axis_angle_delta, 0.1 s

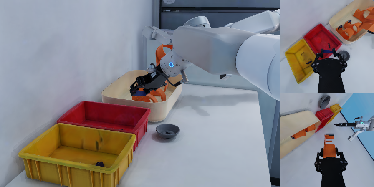R 534 -195 217, 61 77 -18, -53 57 62, 53. L 593 61 170, 66 -37 -65, -59 -80 -14, 40. Camera 339 814 453, 30 -89 -35, -95 -32 0

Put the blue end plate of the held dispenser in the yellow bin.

right position: 0.0 0.0 0.0; gripper: 1.2
left position: 1.4 3.0 -1.4; rotation: -0.21 0.27 0.94 4.7; gripper: 0.0
